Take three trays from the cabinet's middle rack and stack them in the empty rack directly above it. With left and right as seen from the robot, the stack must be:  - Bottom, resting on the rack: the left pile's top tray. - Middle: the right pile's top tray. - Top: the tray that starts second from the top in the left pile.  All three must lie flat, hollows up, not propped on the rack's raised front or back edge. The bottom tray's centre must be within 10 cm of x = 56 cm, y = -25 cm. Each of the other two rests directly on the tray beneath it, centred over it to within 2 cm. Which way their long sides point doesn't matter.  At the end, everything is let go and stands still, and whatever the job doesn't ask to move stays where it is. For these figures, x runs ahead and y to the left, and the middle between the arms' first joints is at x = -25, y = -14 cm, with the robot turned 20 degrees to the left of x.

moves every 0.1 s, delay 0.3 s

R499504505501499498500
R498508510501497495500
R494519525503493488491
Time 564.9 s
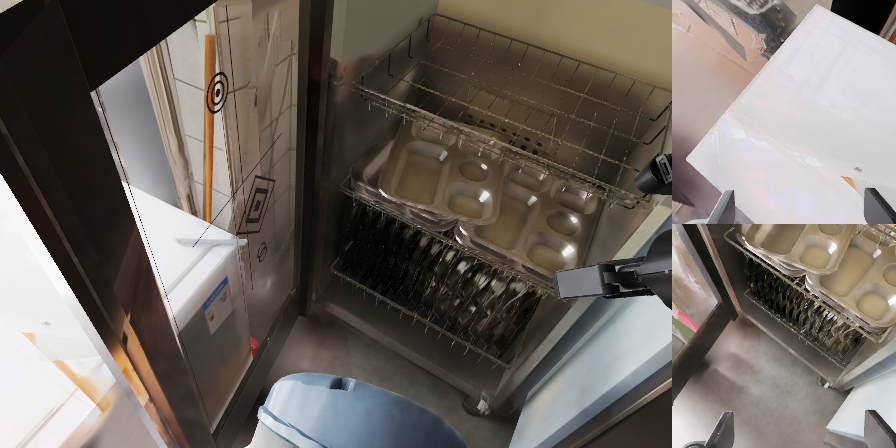C548 R579604323493588548599500514088 L384604319491587548599501516087

R491529539505490482491
R486541556507486474482
R481550568509482468482
R478556577511480464480
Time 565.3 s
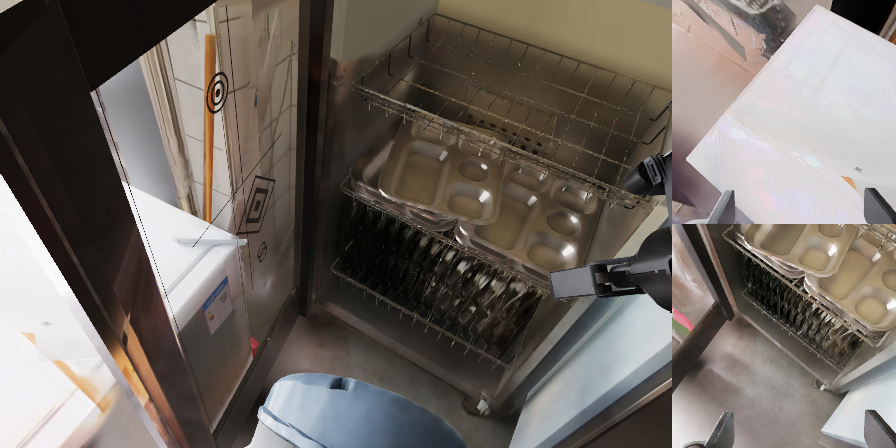C548 R578606326496587549598496517088 L384604319491587548599501516087

R475560581512478462482
R475562583512478461480
R475563583512477460483
R475563583512477460481
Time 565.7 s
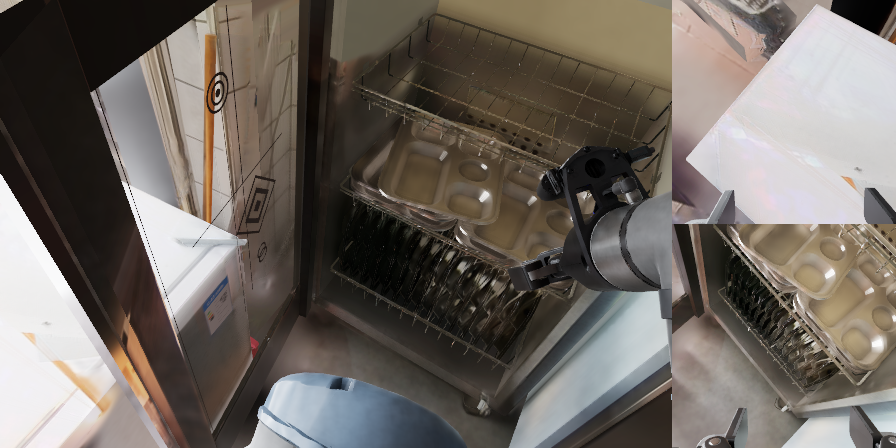C548 R575617341510583554591471529071 L384604319491587548599501516087

R476564582512477460483
R477564581512477460481
R478564581512478461483
R481562578511480464484
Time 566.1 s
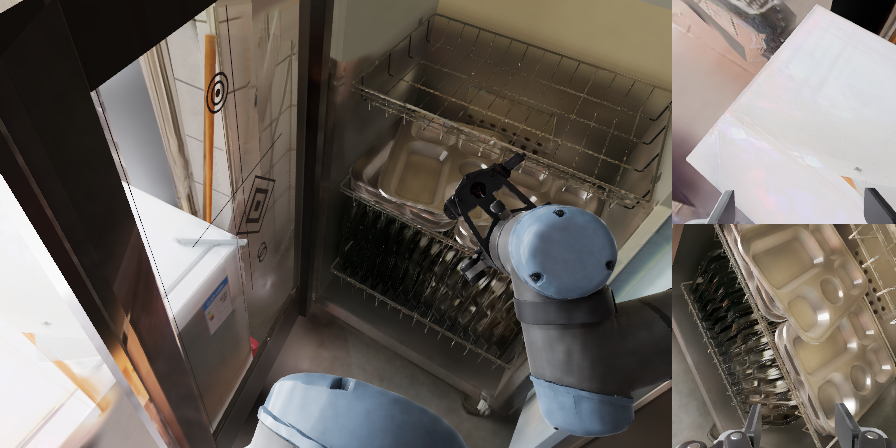C548 R569633365525569568566437541052 L384604319491587548599501516087

R484561575509482467485
R489559570507485473490
R492556568506488479492
R497550560504492485495
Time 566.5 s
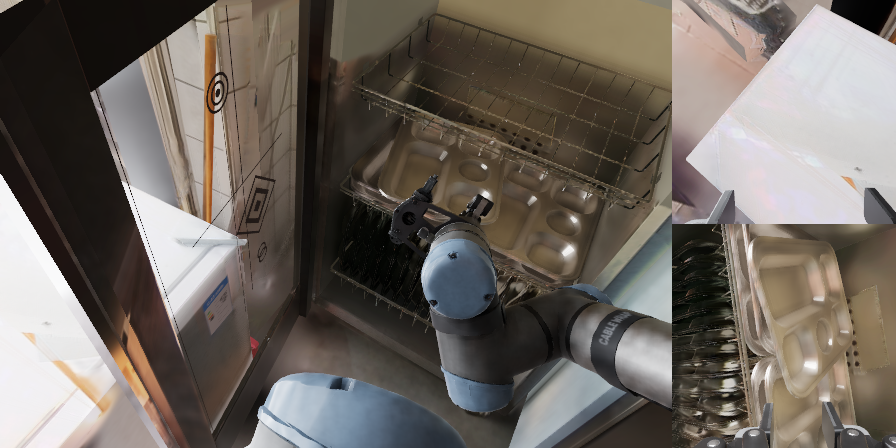C548 R564646382531555578538418543036 L384604319491587548599501516087

R501545553503495491500
R502535541502497495500
R502527531501498497500
R502517520
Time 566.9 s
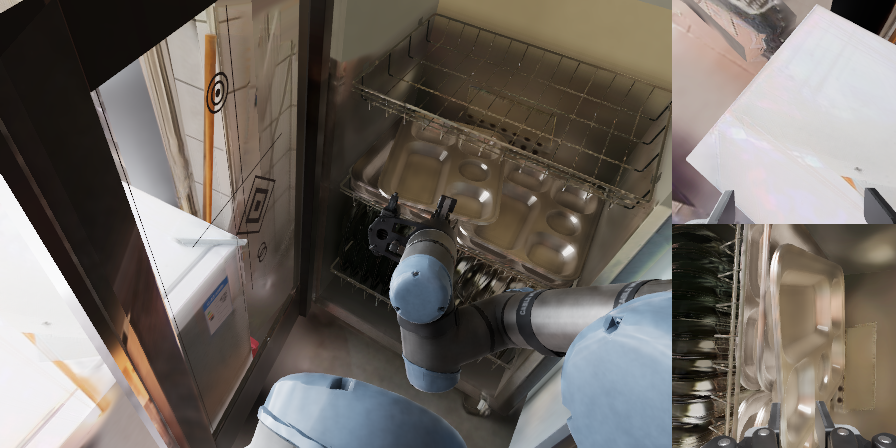C548 R561659399532545584517411541027 L384604319491587548599501516087

R501510512
R500505507
R500502504
R500501502
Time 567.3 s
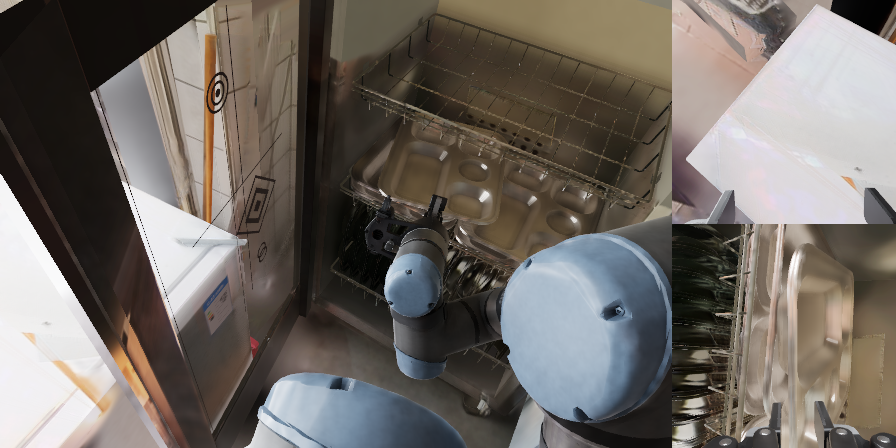C548 R562667407531543585513410541026 L384604319491587548599501516087

hold
hold
hold
hold
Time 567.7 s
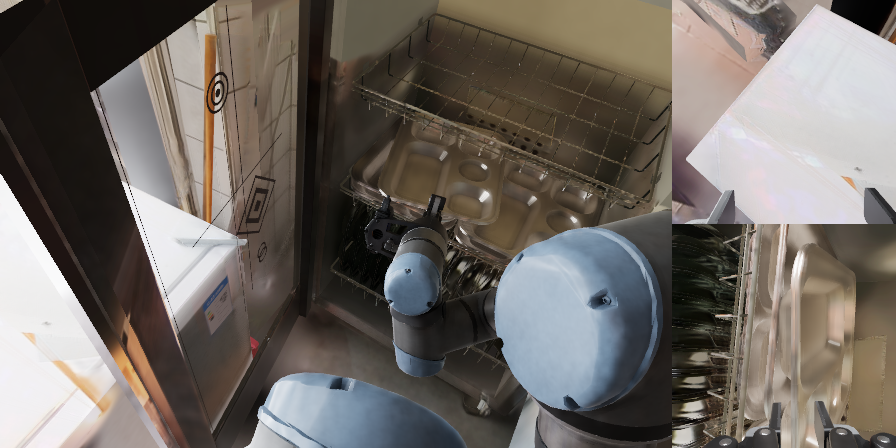C548 R562667408531543585513410541026 L384604319491587548599501516087

R501501504
R503503509
R505505516
R506506521
R506506520
R505506518
R504505513
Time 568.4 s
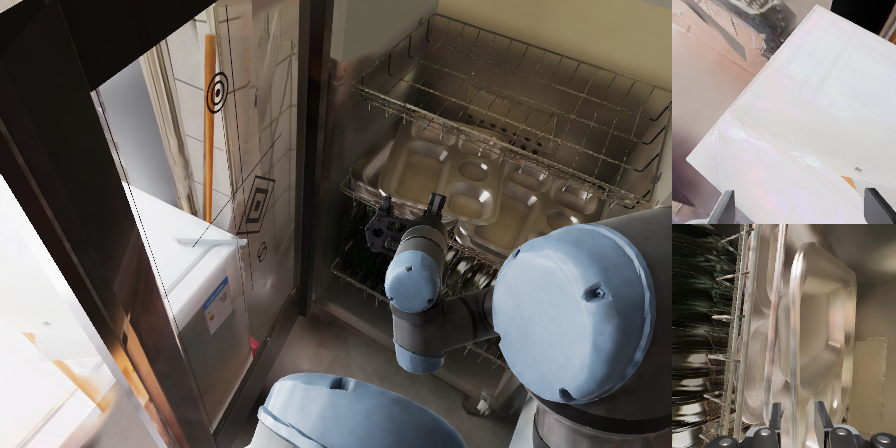C548 R562668410531543585513410541026 L384604319491587548599501516087

R503504510
R502503505500500500474
R501503502500500500474
R500502501500500500474
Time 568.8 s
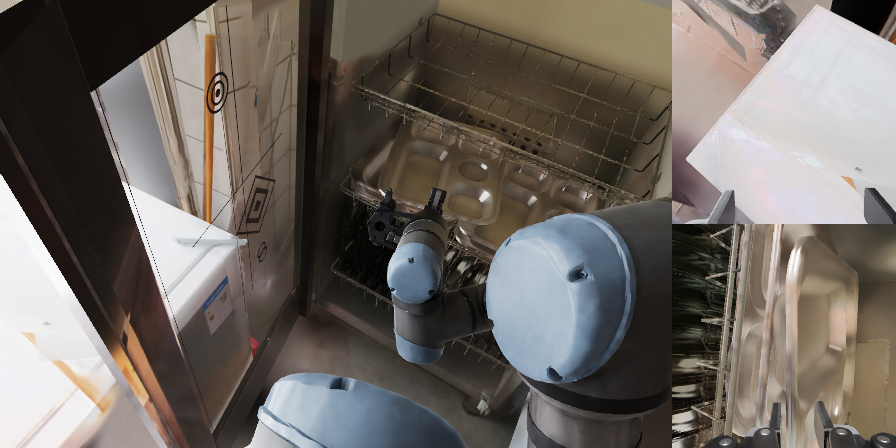C548 R564669414531543585513410541026 L384604319491587548599501516087

hold
R498500494503501499487
R495499488506501498487
R491498478511501497487
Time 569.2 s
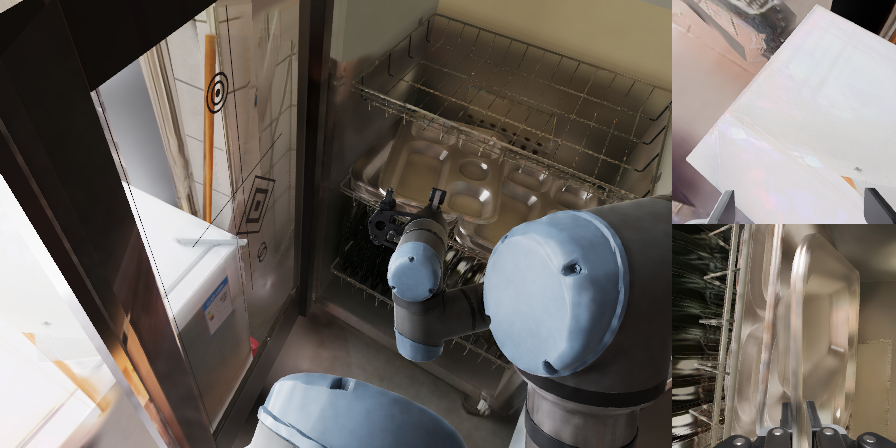C548 R564670415531543585513410541013 L384604319491587548599501516087

R488498469515501495490
R486498464518501494490
R485499460519501493490
R485500460519501493490
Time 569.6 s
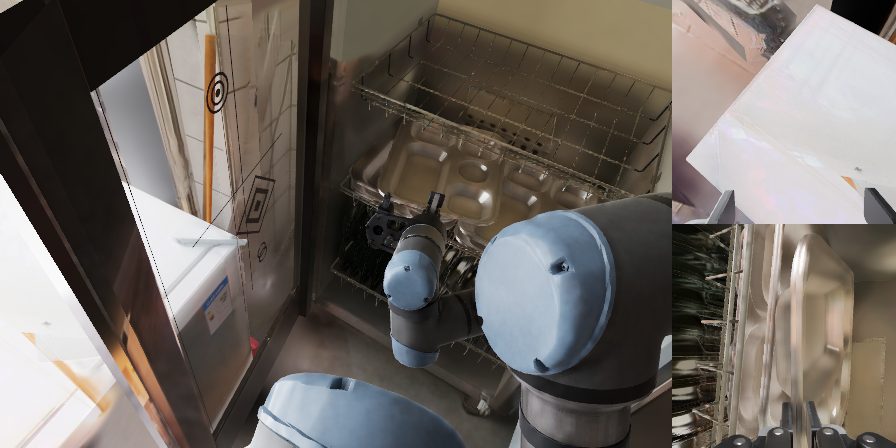C548 R563670413532538587512408536012 L384604319491587548599501516087

R485501460519501494490
R488501467516501495490
R490501474513501496490
R493502482509500497491
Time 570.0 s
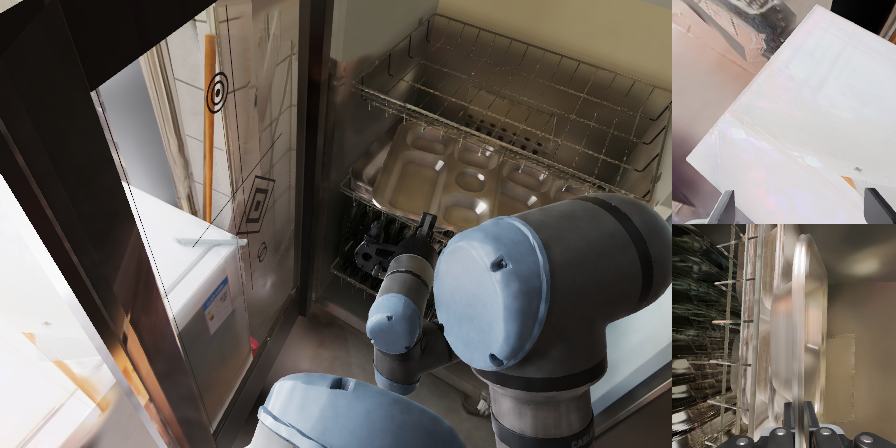C548 R559670405534523591507403522010 L384604319491587548599501516087

R496504489505500498491
R498506494503499499514
R499508497501498500513
R501508501500498500530
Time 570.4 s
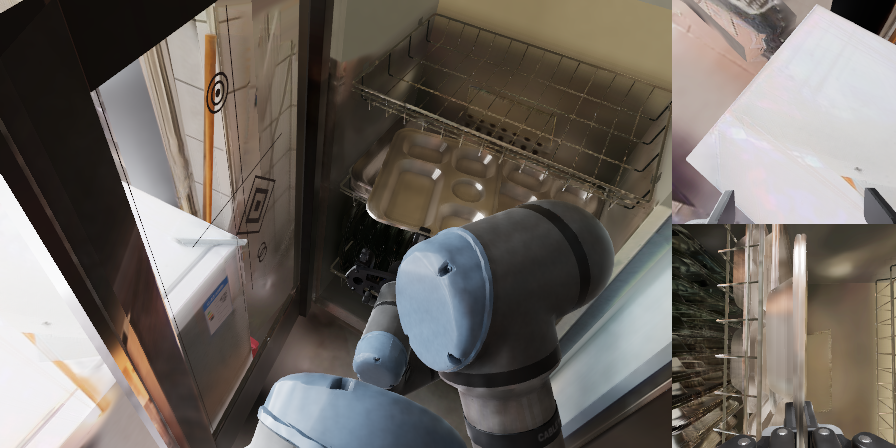C548 R557670398535511593503401510009 L384604319491587548599501516087

R502509505500498500531
R504507511500498500533
R506505517500498500527
R507503521500498500515
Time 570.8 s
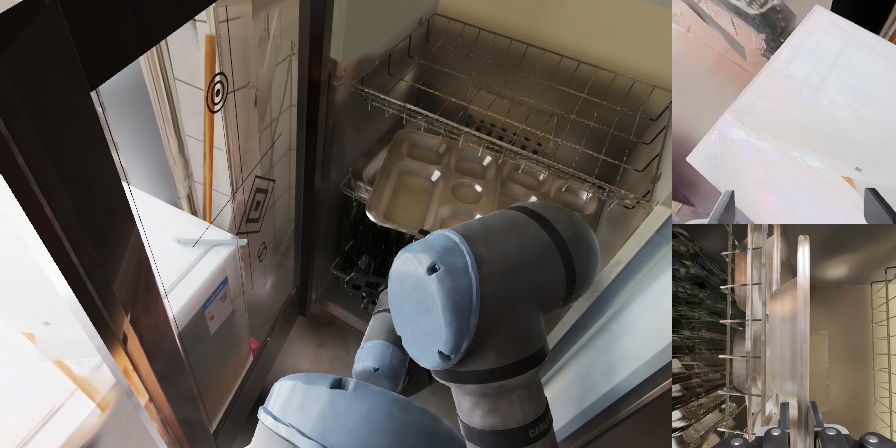C548 R556671397534509593503400508019 L384604319491587548599501516087

R508501523500498500510
R507501520
R506501517
R504501512
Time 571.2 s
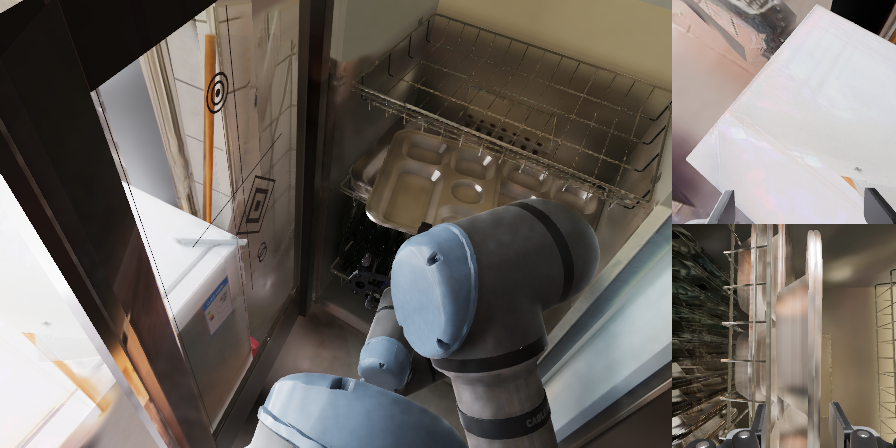C548 R558673401533509594503400508047 L384604319491587548599501516087

R503501508
R501501505500500500460
R501500503500500500460
R500493501499500500460
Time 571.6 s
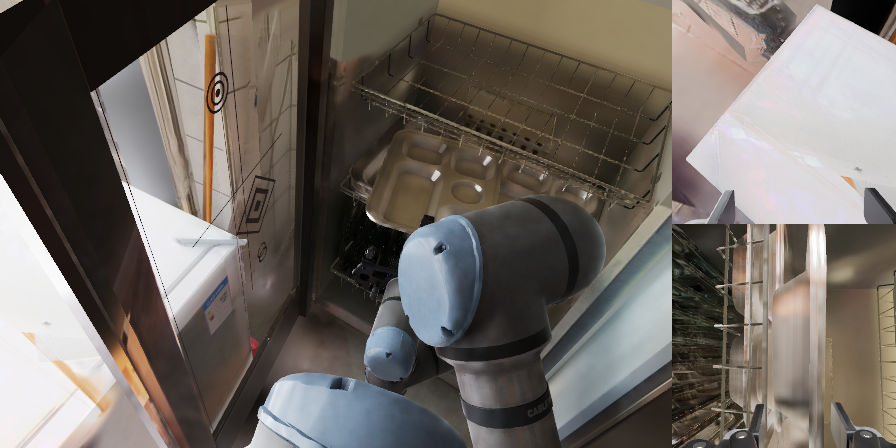C548 R559673405532509594503400508049 L384604319491587548599501516087

R500485501
R500470500498500501465
R500457499497500501468
R500458499497500501469
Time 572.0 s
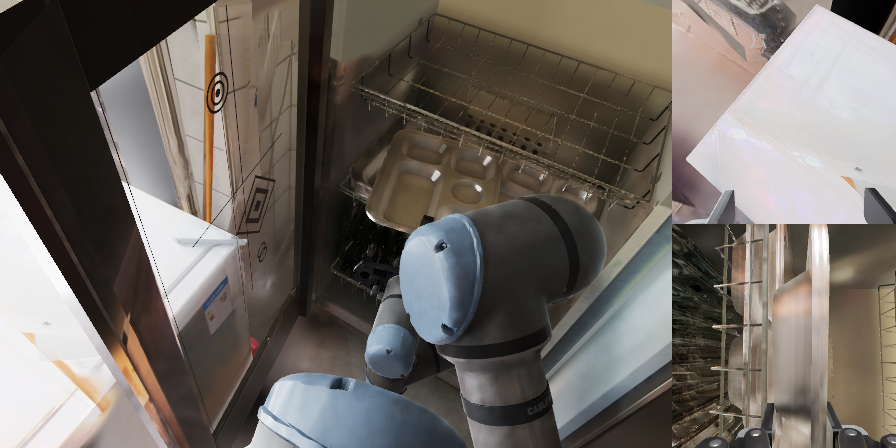C548 R559673406532509594503400508034 L384604319491587548599501516087

R500461499498500501469
R501472499
R501482499
R501489499
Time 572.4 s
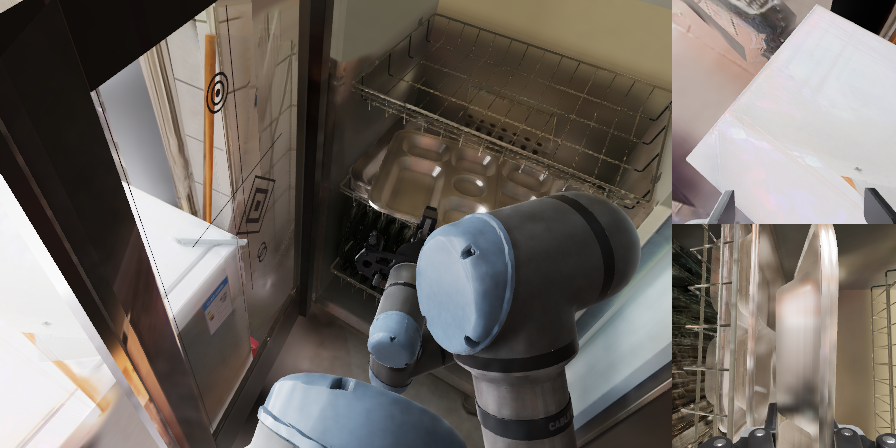C548 R559665406532511594503401511031 L384604319491587548599501516087

R500493499
R500495499
R500496499
R500497499
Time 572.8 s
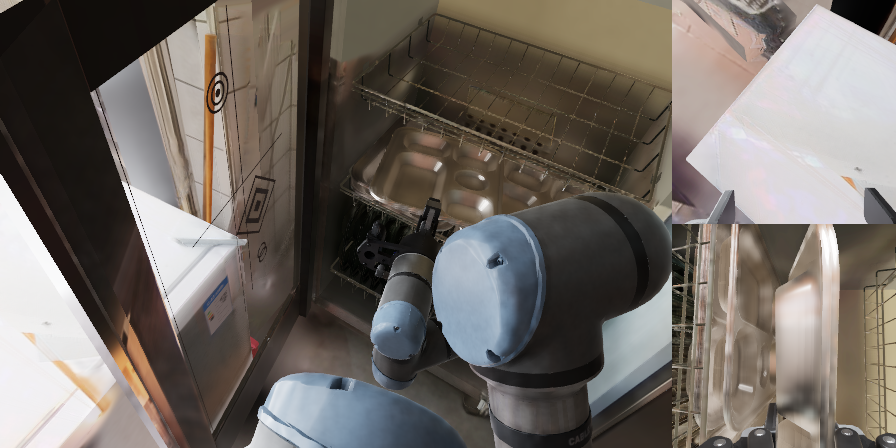C548 R559660406532512594503401512031 L384604319491587548599501516087

R500498499
hold
hold
hold
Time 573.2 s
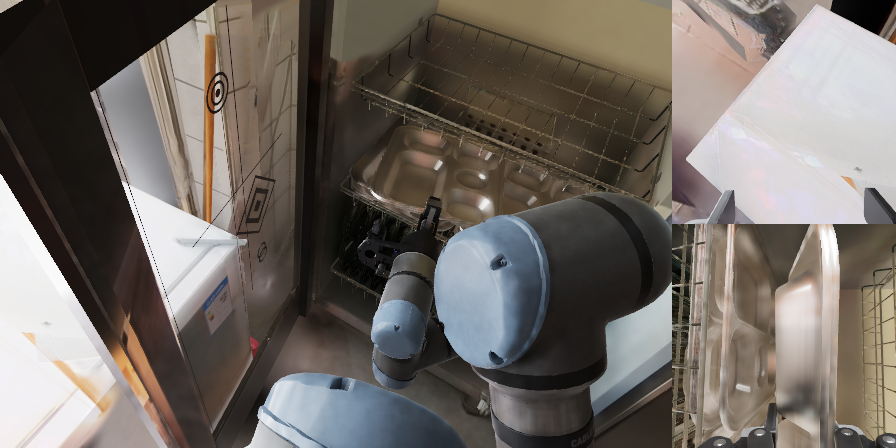C548 R559659406532512594504401512031 L384604319491587548599501516087

hold
R498494495498500501490
R495487490497501501490
R489470477493502502490
R483455465490503503490
R478442453488504504490
R475433445486505505490
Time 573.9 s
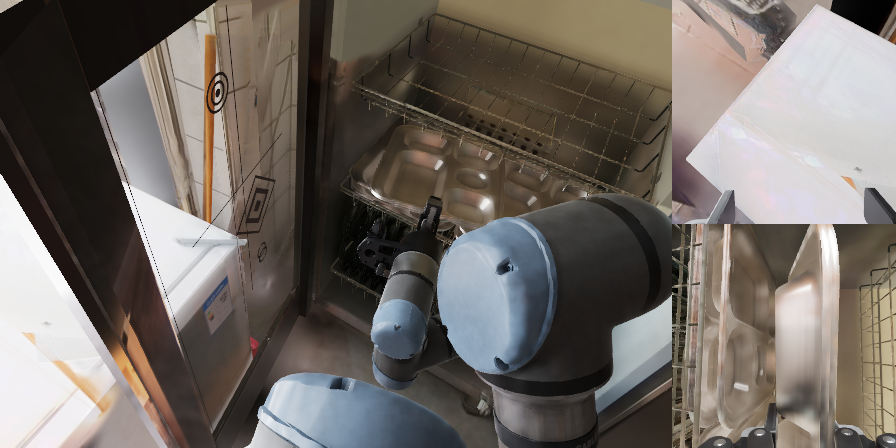C548 R559658405532513594504401512031 L384604319491587548599501516087

R473429441485505506490
R472429440484506506490
R472431441484507506490
R472434442484508506490
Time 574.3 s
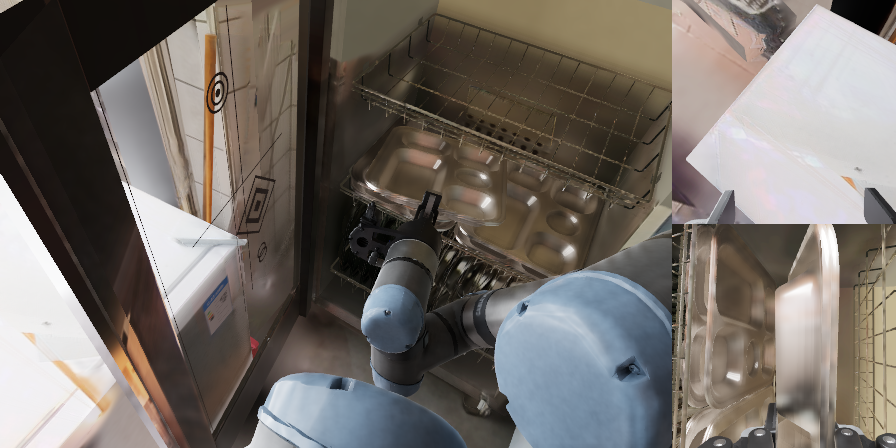C548 R554645395534523591508403521031 L384604319491587548599501516087

R471437445484509506490
R470440447484509507490
R469442448484510507490
R469443449484510507490
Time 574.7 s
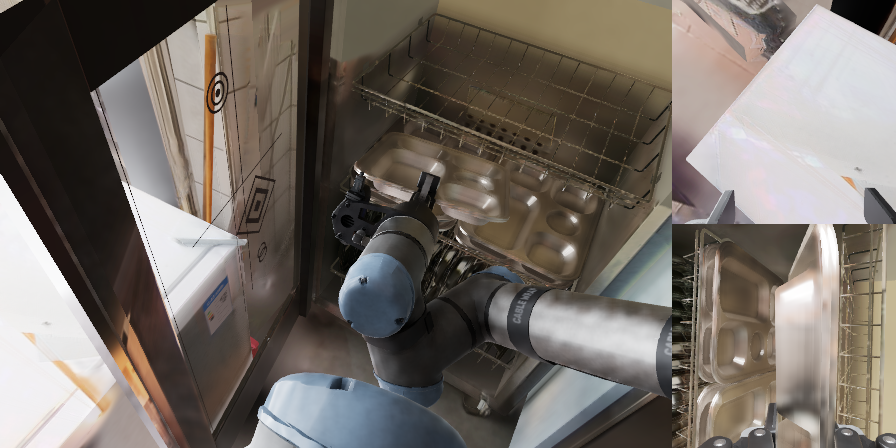C548 R547629382537537585515407534031 L384604319491587548599501516087

R471440451485510507490
R473437453487509506490
R478432458489508505490
R483427463492507504490
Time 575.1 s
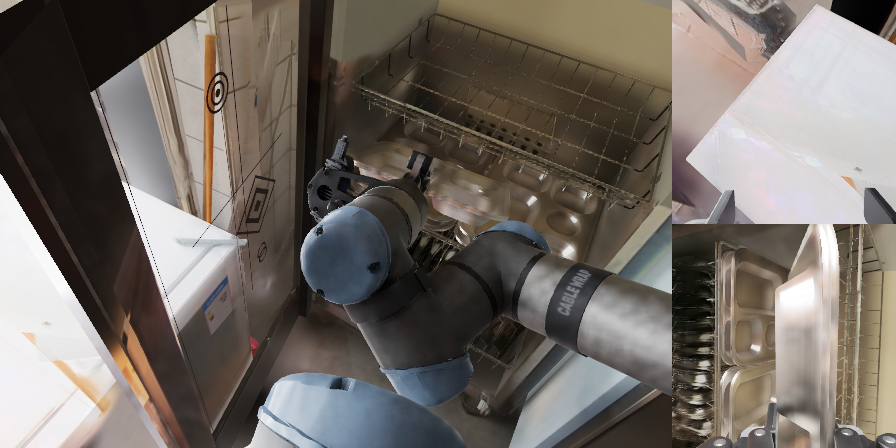C548 R539616370540550577523413544031 L384604319491587548599501516087

R489420470495505502490
R494414476498503500490
R501417485501502499490
R506420493503501497490
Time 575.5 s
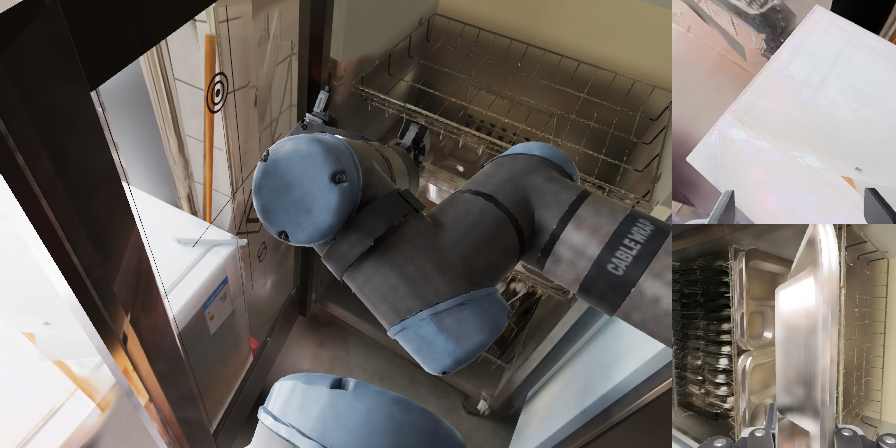C548 R533600360542559569531419550031 L384604319491587548599501516087

R513435506505501496490
R518449517506501495490
R524470530507500494490
R530487541508500494490
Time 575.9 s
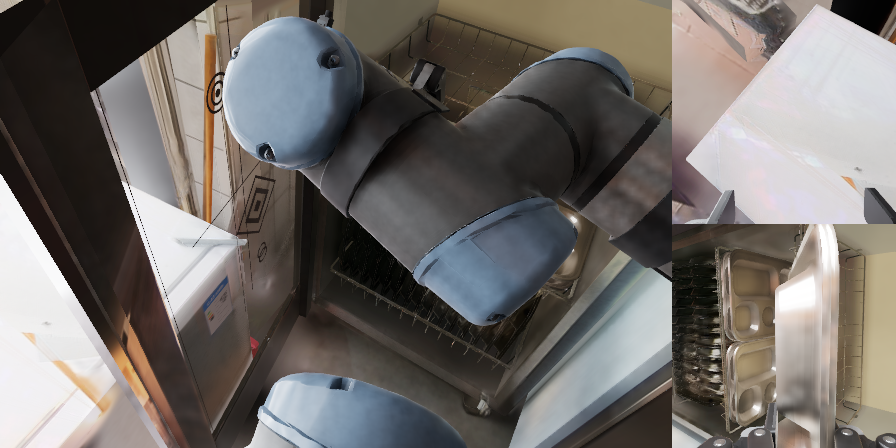C548 R532580356544559568532419549031 L384604319491587548599501516087

R534501551509500493490
R539513556510500493490
R541519560510501493490
R543523562510501493490
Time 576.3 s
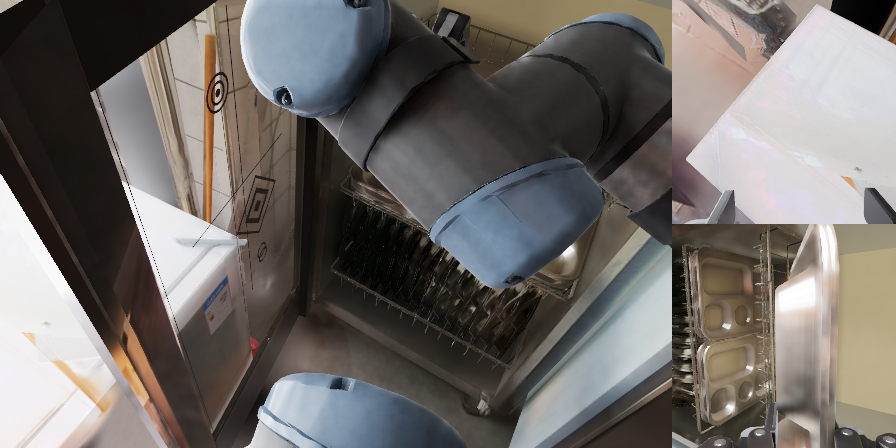C548 R538571364546552572528415544031 L384604319491587548599501516087

R544526564509501493490
R545529566509501493490
R546530568507500494490
R547532570506500495490
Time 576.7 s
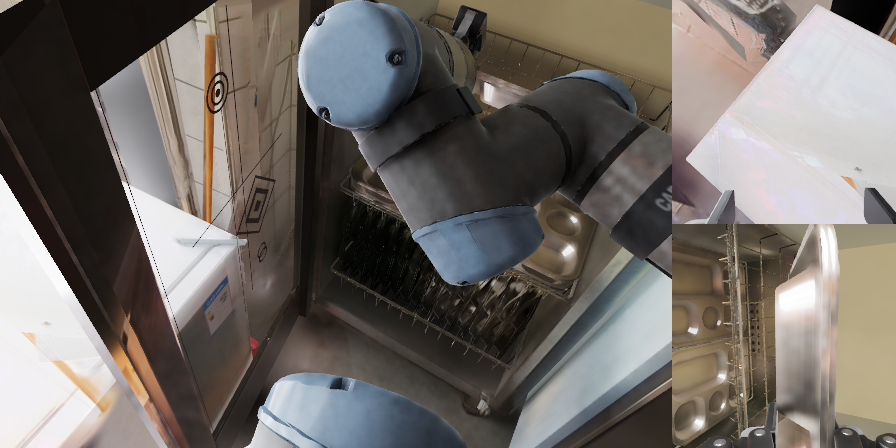C548 R546574376548544575524410537031 L384604319491587548599501516087

R548534572505500496490
R548535573504500496490
R548537574504500497490
R548537574503500497490
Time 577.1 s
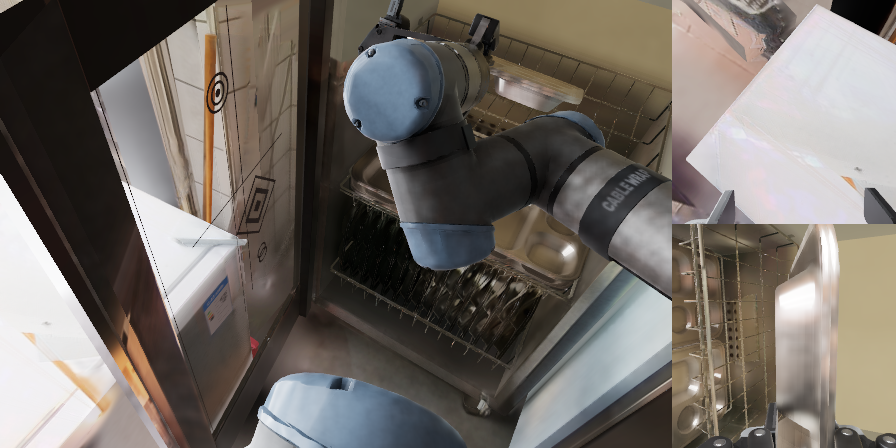C548 R558582395551536578520407530031 L384604319491587548599501516087

R544537568503500497490
R540536561502500498490
R531533547
R523530535
